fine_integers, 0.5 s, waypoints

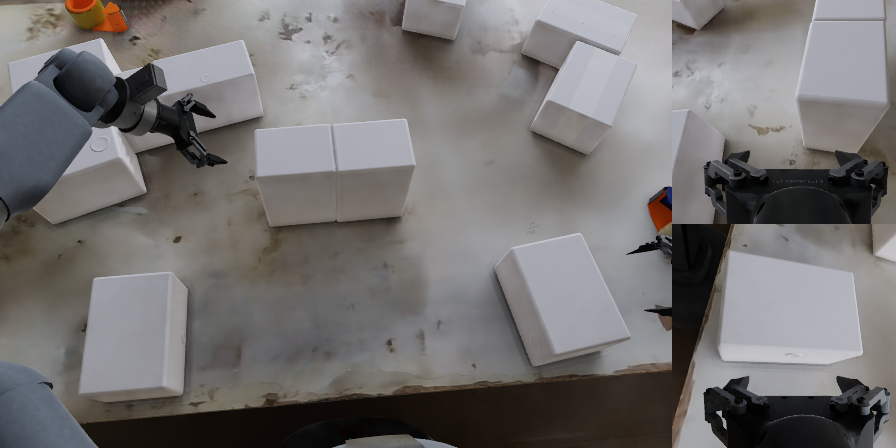R 329 -529 139, 19 41 -89, 96 13 26, 102. L 667 226 201, 23 -53 -82, -97 -21 -14, 102. Camera 94 46 996, 42 -3 -91, -8 -100 0
32868,-52950,13902,-18751,-22731,-6731,10180,66675,22599,20065,21171,-17816,7863,10180

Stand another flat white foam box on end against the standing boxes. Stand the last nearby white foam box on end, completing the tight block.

32872,-52953,13900,-18766,-22724,-6735,10180,55939,35880,17237,20612,-18574,7881,10180
